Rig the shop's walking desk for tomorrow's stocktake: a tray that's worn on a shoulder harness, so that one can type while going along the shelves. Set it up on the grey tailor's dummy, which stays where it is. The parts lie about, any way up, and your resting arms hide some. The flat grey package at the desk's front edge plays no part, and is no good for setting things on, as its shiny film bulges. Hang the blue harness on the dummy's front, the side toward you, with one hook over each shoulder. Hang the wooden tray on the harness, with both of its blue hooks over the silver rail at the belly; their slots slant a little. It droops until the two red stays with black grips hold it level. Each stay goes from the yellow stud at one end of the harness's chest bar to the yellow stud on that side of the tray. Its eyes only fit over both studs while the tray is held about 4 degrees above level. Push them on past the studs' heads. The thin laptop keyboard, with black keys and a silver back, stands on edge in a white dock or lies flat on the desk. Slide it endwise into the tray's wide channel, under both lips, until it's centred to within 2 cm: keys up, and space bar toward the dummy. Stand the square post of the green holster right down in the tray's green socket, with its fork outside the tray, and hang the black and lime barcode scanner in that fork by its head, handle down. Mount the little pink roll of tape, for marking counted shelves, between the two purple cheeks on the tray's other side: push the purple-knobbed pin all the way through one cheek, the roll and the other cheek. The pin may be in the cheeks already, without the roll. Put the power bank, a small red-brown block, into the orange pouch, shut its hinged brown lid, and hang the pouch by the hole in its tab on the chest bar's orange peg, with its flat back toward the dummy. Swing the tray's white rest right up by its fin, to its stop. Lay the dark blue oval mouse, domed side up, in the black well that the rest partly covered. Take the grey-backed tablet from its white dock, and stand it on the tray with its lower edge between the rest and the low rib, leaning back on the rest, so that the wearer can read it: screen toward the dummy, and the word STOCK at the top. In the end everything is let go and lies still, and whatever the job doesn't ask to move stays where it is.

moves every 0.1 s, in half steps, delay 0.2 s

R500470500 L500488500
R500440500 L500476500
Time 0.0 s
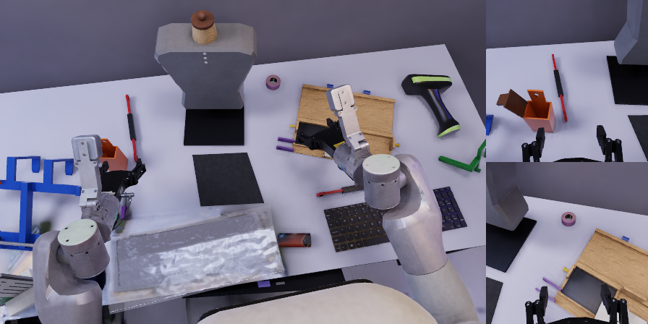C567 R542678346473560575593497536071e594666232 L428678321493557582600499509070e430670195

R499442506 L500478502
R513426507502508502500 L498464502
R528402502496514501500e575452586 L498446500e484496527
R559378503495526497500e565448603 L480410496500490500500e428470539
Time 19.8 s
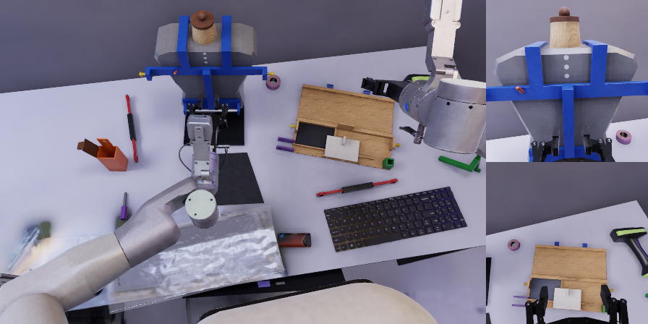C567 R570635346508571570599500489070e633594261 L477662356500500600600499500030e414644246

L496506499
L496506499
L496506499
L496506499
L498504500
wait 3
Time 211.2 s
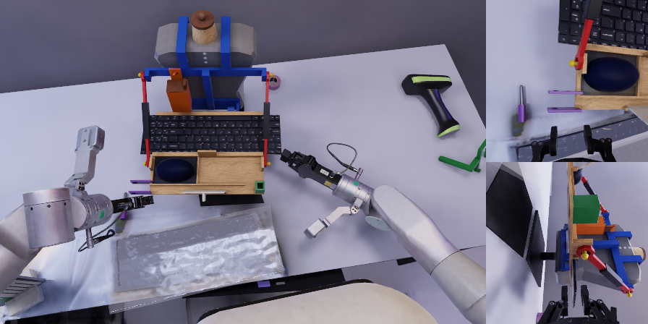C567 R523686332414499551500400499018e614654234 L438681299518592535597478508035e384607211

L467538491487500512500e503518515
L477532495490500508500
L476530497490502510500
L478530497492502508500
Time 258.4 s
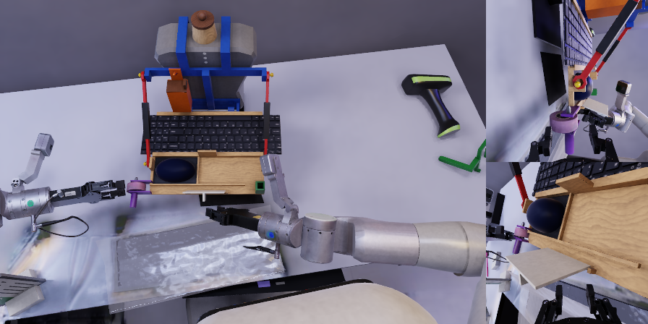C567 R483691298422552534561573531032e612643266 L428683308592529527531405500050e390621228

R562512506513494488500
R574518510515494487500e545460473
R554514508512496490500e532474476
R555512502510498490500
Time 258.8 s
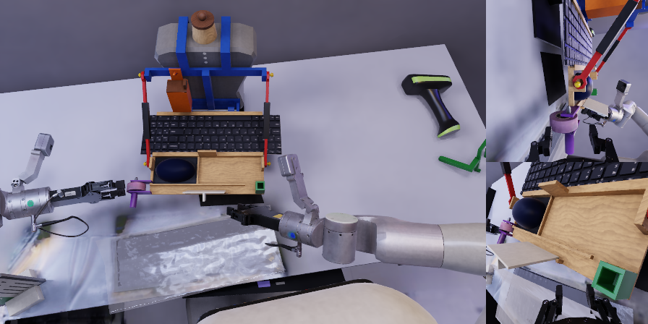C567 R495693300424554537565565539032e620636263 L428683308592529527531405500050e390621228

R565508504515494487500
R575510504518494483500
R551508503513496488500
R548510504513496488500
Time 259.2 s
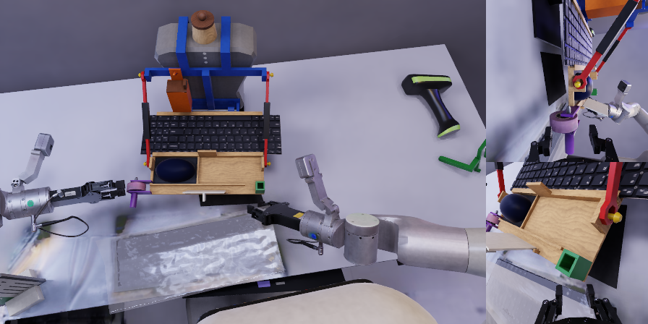C567 R507695301427555540569555548032e627629259 L428683308592529527531405500050e390621228

R561510509520494484500
R559512509518494483500
R559510509520494484500
R567508513525492481500
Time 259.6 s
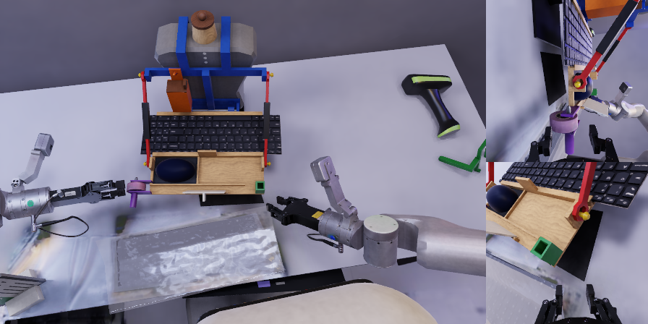C567 R518696304431557545571541557032e631621256 L428683308592529527531405500050e390621228

R554510508516494485500
R556508508518494483500
R565506512525492479500
R554508508516496483500
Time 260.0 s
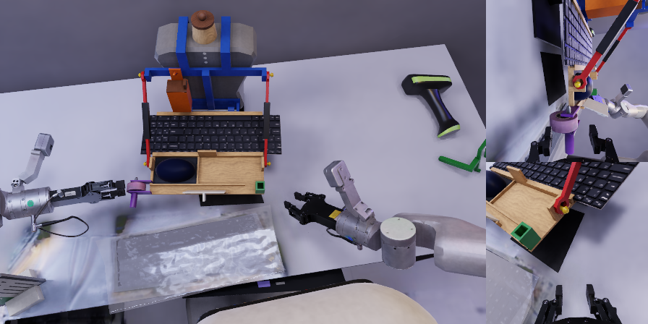C567 R529697306435557550572524566032e634614254 L428683308592529527531405500050e390621228

R553508510516496485500
R565506512525494481500
R556510508518496483500
R556510506516494485500
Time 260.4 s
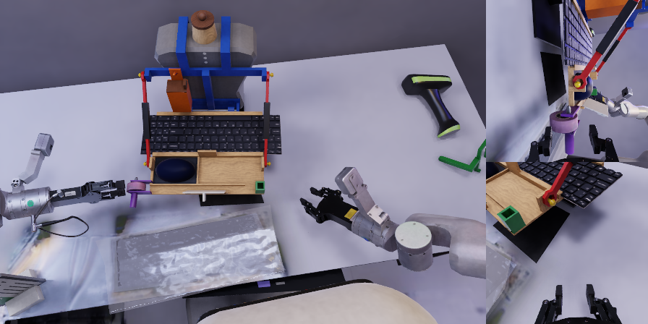C567 R540697309439556557570504571032e636608251 L428683308592529527531405500050e390621228

R564506514522492482500
R557510511516494483500
R557508509516494485500
R567504513522492482500
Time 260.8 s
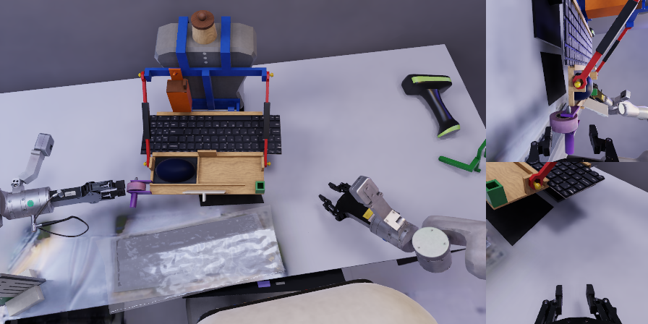C567 R551698312443554562566485574032e637603249 L428683308592529527531405500050e390621228

R561510511518494483500
R559508511516492485500
R569504513520490482500
R567506513518492483500
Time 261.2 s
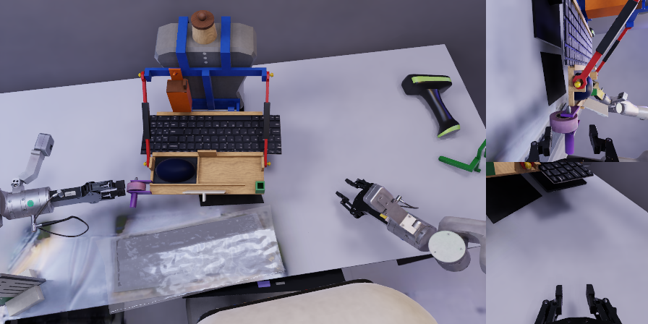C567 R562698314444550566559468574032e638599248 L428683308592529527531405500050e390621228

R563508512518492485500
R568504515520490484500
R567506513516492483500
R567504513518490483500
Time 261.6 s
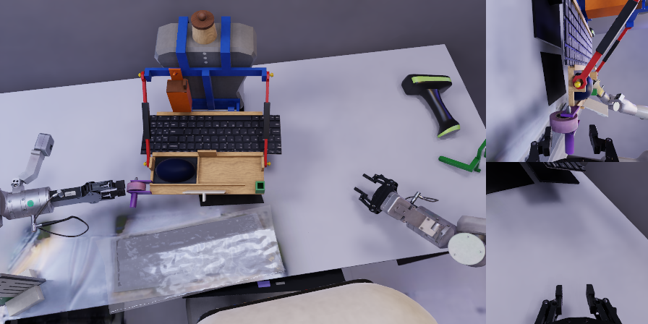C567 R574697317444546569550452572032e638597247 L428683308592529527531405500050e390621228

R571500514520488484500
R573502514518490485500
R571500514516490485500
R573500514518490483500
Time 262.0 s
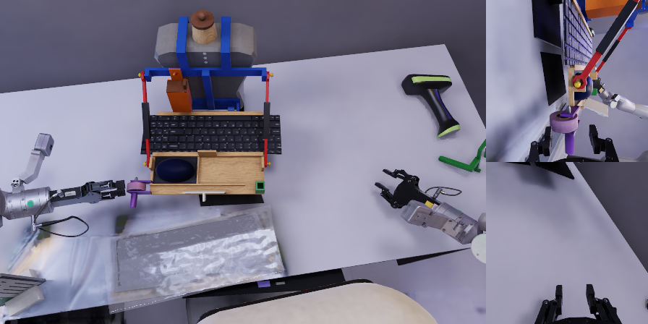C567 R588697321443542571538437567032e638596247 L428683308592529527531405500050e390621228

R571500514518490483500
R570502509516490483500
R572502508516490481500
R574502506515490481500
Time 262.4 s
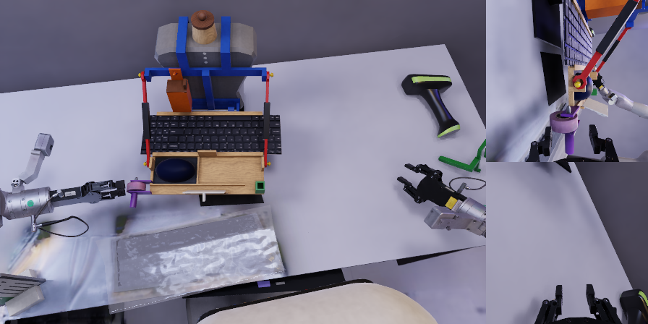C567 R601695324442538572526425561032e638597247 L428683308592529527531405500050e390621228

R574502500513490480500
R575504496513492478500
R569506493513494478500
R570506489511494476500
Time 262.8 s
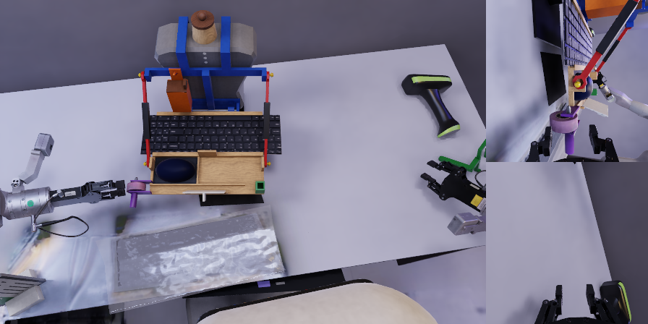C567 R616694325442538572510415552032e638598248 L428683308592529527531405500050e390621228

R571506483510494474500
R565506484510496475500
R561508483508496475500
R557508482507496477500
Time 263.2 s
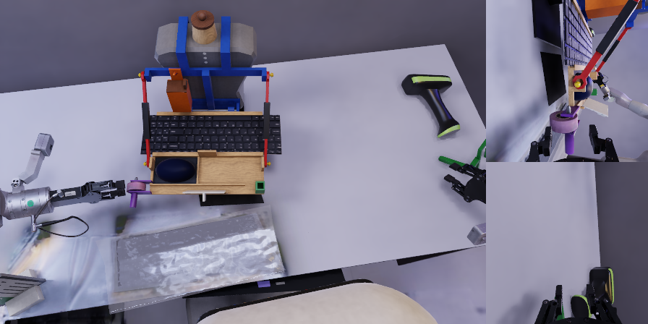C567 R630694323445540573493411544032e638599248 L428683308592529527531405500050e390621228

R551506485507498479500
R538508488503498484500
R528506494503498486500
R526506502503498486500
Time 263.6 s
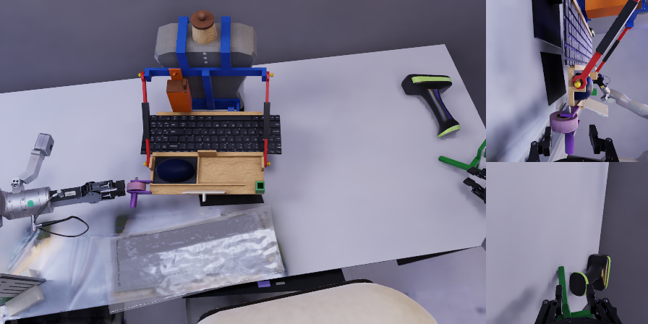C567 R640695321450544575479410539032e638600248 L428683308592529527531405500050e390621228

R520506502503498488500
R518504504503500488500
R514504503502500490500
R513502505502498492500
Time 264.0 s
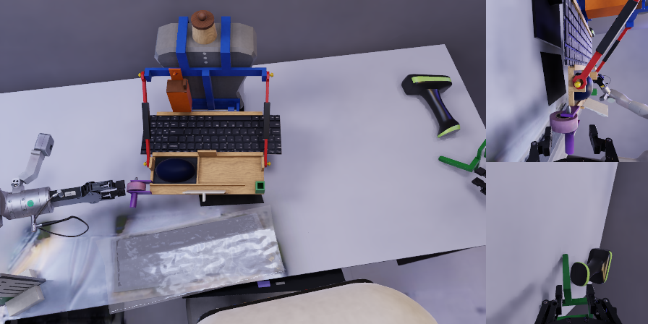C567 R645696321454546576470412536032e638600248 L428683308592529527531405500050e390621228

R513502505502498492500
R513502507504500493500
R505502503
hold
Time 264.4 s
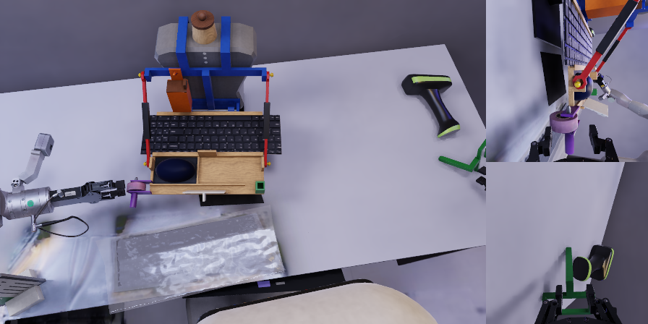C567 R648696322456548576465413534032e638600248 L428683308592529527531405500050e390621228

hold
hold
R496510507
R491520514
R487520524
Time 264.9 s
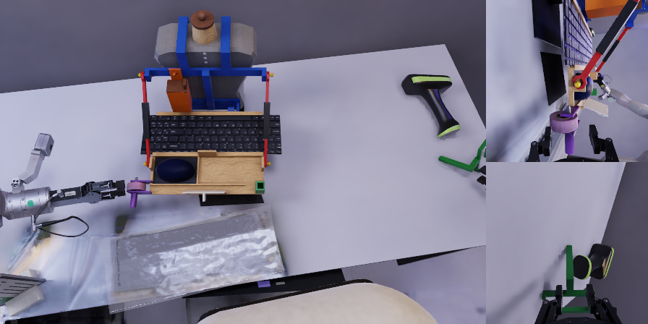C567 R649696322457548576464413534032e638601248 L428683308592529527531405500050e390621228

R486518528
R484514527
R484514525
R490508516502498500467
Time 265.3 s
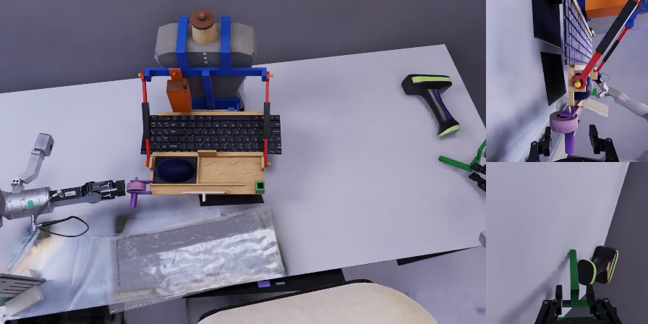C567 R646700327457548576464413534032e637604249 L428683308592529527531405500050e390621228

R497502505500498500467
R500500500500500500480
R500500500500500500489
R500500500500500500489
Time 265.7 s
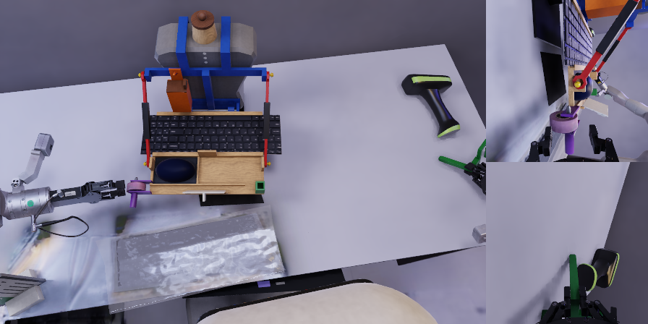C567 R645701329456547576464413534012e637606249 L428683308592529527531405500050e390621228

R500500500500500500489
R500472500
R498444500
R503454503
R503482503
hold
